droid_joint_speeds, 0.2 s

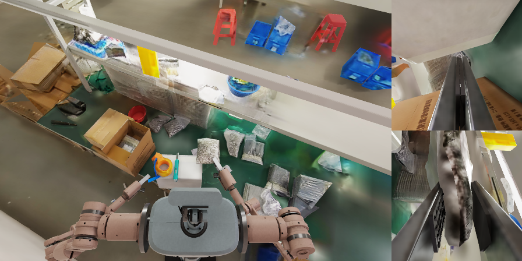R joints -107 69 63 -110 23 -11 -105, 428 -132 263, 87 49 10, -11 -1 99, 21. L joints 94 48 -32 -90 -51 -30 127, 376 296 105, 78 -60 -18, 1 30 -95, 0. Camera -127 14 1442, 55 -2 -84, 1 -100 3

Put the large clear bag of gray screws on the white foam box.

[-0.34, 0.24, -0.38, 0.05, -0.31, -0.41, -0.22, 1.00, 0.00, 0.00, 0.00, 0.00, 0.00, 0.00, 0.00, 1.00]
